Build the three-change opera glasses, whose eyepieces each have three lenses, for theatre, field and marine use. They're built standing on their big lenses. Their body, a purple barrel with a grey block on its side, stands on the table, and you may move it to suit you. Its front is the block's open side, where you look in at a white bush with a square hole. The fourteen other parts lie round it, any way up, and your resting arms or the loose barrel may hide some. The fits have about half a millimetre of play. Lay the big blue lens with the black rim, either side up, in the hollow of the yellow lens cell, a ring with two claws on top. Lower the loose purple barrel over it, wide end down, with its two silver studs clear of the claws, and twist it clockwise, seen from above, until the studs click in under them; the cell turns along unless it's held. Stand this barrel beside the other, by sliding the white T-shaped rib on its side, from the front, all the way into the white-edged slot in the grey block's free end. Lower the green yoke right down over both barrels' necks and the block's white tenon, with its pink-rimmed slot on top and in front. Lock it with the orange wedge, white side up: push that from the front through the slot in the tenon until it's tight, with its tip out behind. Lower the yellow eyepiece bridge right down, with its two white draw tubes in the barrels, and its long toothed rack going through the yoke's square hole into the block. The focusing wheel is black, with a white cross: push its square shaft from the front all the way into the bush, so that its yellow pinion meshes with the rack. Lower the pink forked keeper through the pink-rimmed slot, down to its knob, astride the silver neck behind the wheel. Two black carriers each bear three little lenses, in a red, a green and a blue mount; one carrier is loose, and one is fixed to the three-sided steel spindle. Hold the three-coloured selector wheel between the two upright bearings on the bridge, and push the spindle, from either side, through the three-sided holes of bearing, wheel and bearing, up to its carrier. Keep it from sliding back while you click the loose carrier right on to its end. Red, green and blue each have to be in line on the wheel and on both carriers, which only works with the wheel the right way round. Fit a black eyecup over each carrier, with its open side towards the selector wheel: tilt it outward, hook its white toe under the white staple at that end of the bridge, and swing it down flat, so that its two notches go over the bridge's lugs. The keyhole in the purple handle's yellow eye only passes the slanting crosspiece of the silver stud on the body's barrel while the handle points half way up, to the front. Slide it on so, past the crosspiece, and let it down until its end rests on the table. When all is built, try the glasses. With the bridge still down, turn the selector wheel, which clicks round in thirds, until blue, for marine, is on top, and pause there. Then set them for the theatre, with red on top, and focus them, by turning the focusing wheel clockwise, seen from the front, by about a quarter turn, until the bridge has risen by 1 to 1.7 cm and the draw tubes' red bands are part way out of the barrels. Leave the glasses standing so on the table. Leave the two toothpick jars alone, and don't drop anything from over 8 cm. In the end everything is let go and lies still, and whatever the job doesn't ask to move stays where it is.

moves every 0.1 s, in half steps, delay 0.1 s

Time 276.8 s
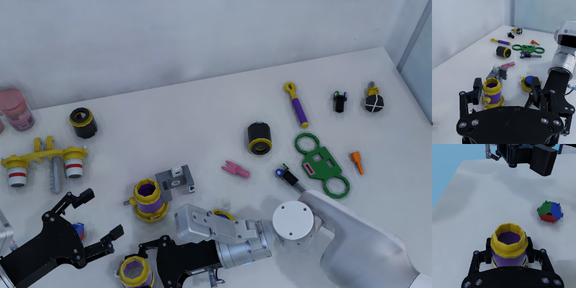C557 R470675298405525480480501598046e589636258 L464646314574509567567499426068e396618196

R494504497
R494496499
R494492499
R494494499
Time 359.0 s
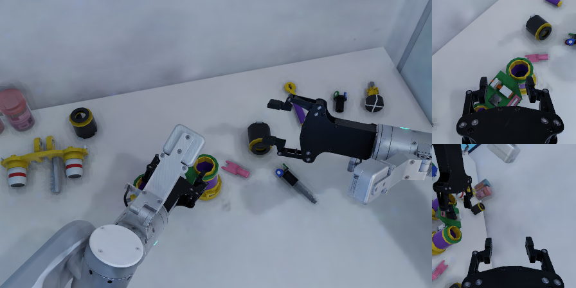C557 R523631342405507530509414550049e623597257 L491658339531559574583520448053e420628229

L487494510481526510500
L489494511481526510500
L486496512480526512500
L488496513480526512500
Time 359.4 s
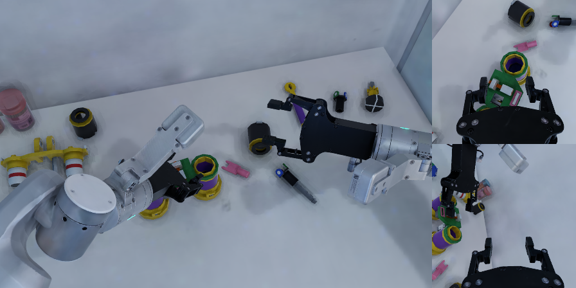C557 R523631342405507530509414550049e623597257 L490659339541572555569515429053e418615237

L490494515483526510500
L490496513483526510500
L488500513480526512500
L490500513480526512500
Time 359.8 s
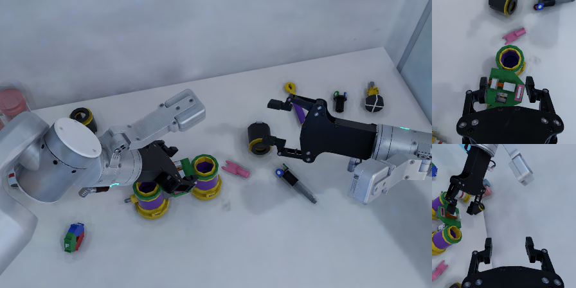C557 R523631342405507530509414550049e623597257 L490659340546581537554507416053e422604245

L492500511480526512500
L493506509487520508500
L495510509491514507500
L496514503491510505500
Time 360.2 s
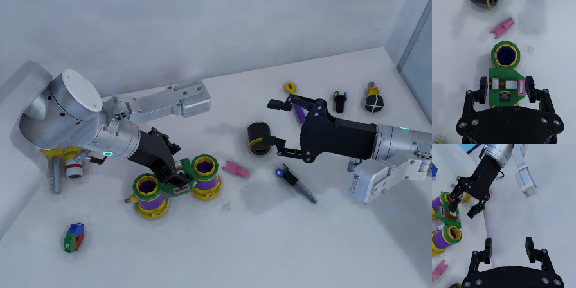C557 R523631342405507530509414550049e623597257 L489660341546587518538499408053e432596252

L499506504
L497502504
hold
hold
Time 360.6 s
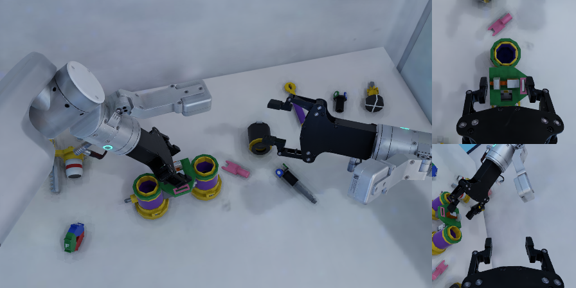C557 R523631342405507530509414550049e623597257 L488661342546587517538499407053e435595254

hold
L500506500
L500512502502498500500
L500512500
L500512498
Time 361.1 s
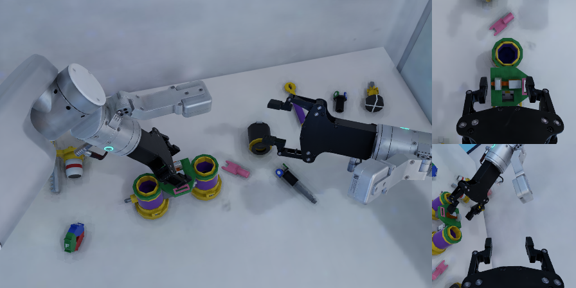C557 R523631342405507530509414550049e623597257 L488663342545587518538500408053e435596254

L500512500
L500512500
L500510500
L500510500
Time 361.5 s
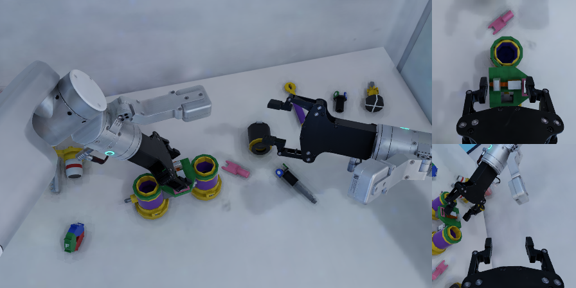C557 R523631342405507530509414550049e623597257 L488664342545587518538499408053e435597253

L500508500500500500460
L500504500500500500460
L500502500500500500460
L500502500500500500467
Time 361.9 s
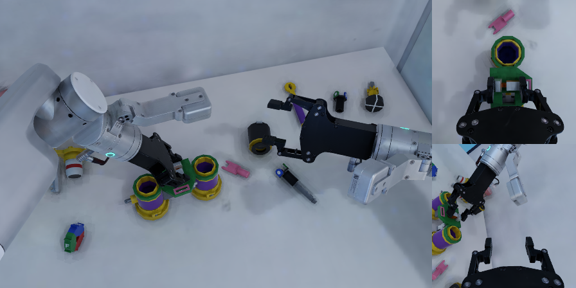C557 R523631342405507530509414550049e623597257 L488665342545587518538500408034e435597253

L500502500500500500467
L500502500500500500467
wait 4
L500502498500500500515
L500502498498500500515
L500502500500500500512
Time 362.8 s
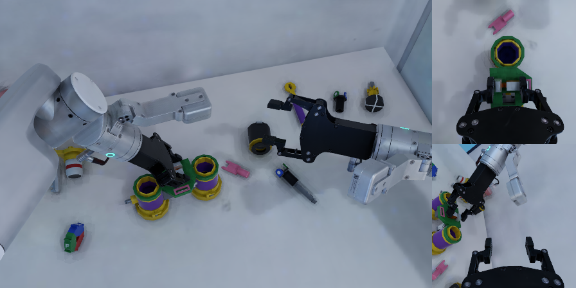C557 R523631342405507530509414550049e623597257 L488665342545587518538499408045e435597253

hold
hold
hold
hold
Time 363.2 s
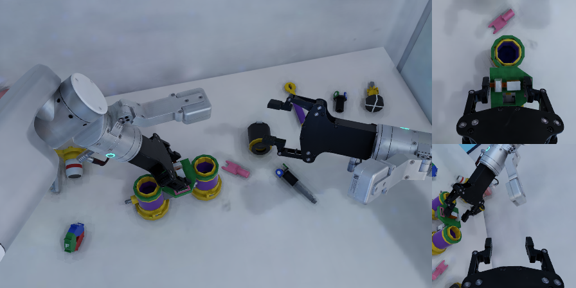C557 R523631342405507530509414550049e623597258 L488665342545587518538500408047e434597253

R496500487486494498500 L500478500500498500500
R489500474470488498500 L498458502502496500500
R488496470468486498500 L473450505504482499500
R486498468468486496500 L447458505506468497500
R484498470468486496500 L429480501506466497500
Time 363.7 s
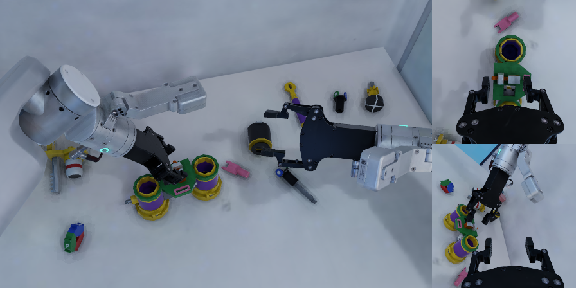C557 R521632336403515518502429571049e623595258 L483658342543587526550502413047e428596250

R482496469470486498500 L430498499506468497500
R488498482482492500500 L456504496503480496500
R490500483480492497496 L456506496503480496500
R489502474470488496500 L441508500504472497500
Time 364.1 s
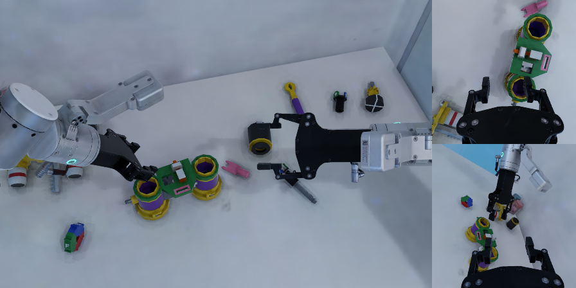C557 R519632330402519507495444583048e621594260 L472657343538585537565504424047e418600243

R490498483482492498500 L454508498502480498500
R488500482482492498500 L456508496502480498500
R488500472472488498500 L443508501504470497500
R488500482482490500500 L452510498503478496500
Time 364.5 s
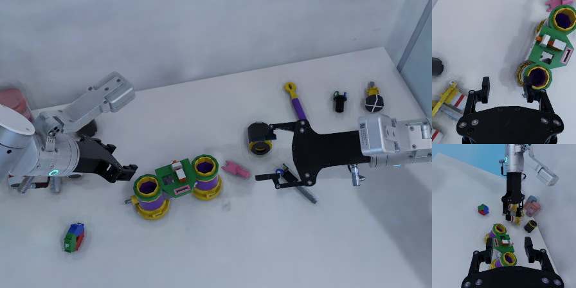C557 R517632325402521496488460591046e620593262 L460659343531583546579505439047e413605238

R490500485480490497500 L456510496503480496500
R487500474470488496500 L441508500504472497500
R488500482482492498500e491510507 L454510496502480498500
R488500482482492500500 L456512496503478496500
